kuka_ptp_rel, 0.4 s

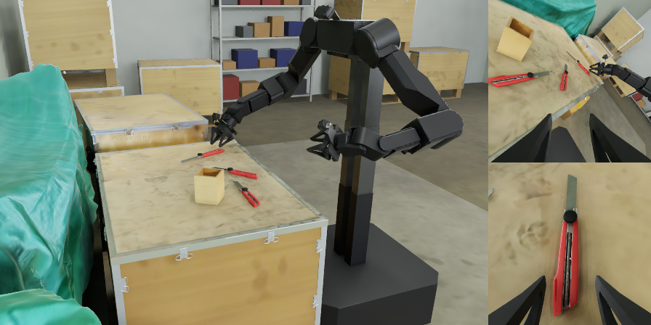R joints -6 44 25 -81 -39 15 26, 541 -317 44, 64 33 -70, 47 -88 1, 52. L joints -22 -38 16 97 93 -42 -55, 397 303 209, 51 -82 -26, -54 -54 64, 40. Torso joints 51. Base. Camera 1047 1470 628, -32 -88 -34, -94 34 0

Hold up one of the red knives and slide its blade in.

R: PTP_REL {A1 0.00, A2 -0.26, A3 0.52, A4 0.50, A5 0.00, A6 0.10, A7 -0.09}
R: GRIP(52.1)
L: GRIP(39.8)
